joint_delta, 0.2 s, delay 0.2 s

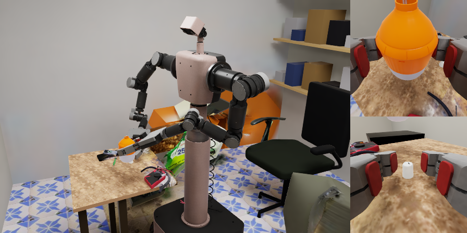R joints -71 51 -1 -48 38 -58 10, 364 -185 42, 63 74 -23, 76 -65 -3, 54. L joints -80 -105 141 -114 5 57 15, 458 -42 174, 51 -72 -47, -83 -56 -3, 73. Torso joints 55. Base. Camera 1027 1385 912, -50 -80 -34, -85 53 0

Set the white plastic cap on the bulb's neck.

R491544515577474475524468 L500500500500500500500499 B500500500
